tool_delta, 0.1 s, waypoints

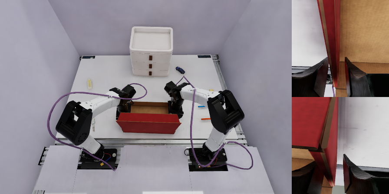R 158 826 322, -6 99 -12, 100 6 -3, 30. L -145 816 308, -3 100 0, 100 3 -1, 29. Camera 853, -1 86 51, 100 2 0

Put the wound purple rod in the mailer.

R497508507494498496501 L502505499496501498501
